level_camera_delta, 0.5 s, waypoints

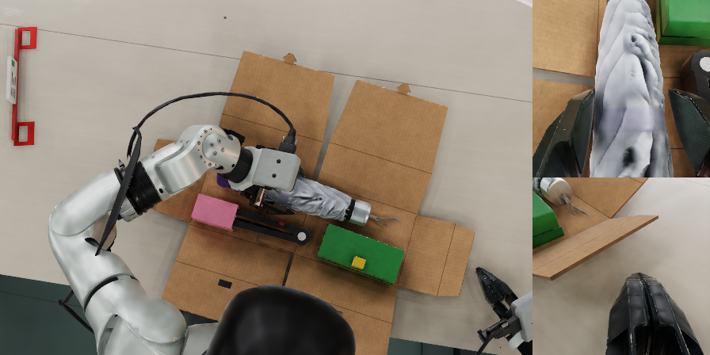R 312 891 54, -46 34 82, 87 0 49, 0. L 41 890 175, 73 64 -22, -30 1 -95, 54. Camera 922, 0 98 22, 100 0 0

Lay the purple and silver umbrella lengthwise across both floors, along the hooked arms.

R500500500500500500500 L486479503499500502501
